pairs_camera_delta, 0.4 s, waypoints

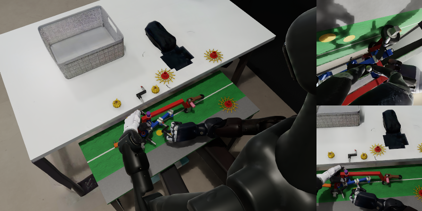R 32 118 1034, -80 -7 59, -57 35 -74, 14, tips 0 92 166, -1 128 182, -14 93 121, -32 100 124, -51 106 119. L -41 62 1047, 64 11 76, -45 -75 49, 20, tips -3 102 162, -4 147 168, 12 111 112, 28 109 113, 48 110 110. Camera 882, 0 -55 -84

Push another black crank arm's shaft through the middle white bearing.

R: position x=-7 y=-7 z=+1 rotation rx=+0.4 ry=-0.3 rz=+0.4 grip=-14 thumb thumb_x=+0 thumb_y=+0 thumb_z=+0 index index_x=+0 index_y=+0 index_z=+0 | L: position x=-1 y=+0 z=+0 rotation rx=-0.1 ry=-0.2 rz=+0.1 grip=-20 thumb thumb_x=+0 thumb_y=+0 thumb_z=+0 index index_x=+0 index_y=-1 index_z=+0 middle middle_x=+0 middle_y=+0 middle_z=+0 ring ring_x=+0 ring_y=+0 ring_z=+0 little little_x=+0 little_y=+0 little_z=+0
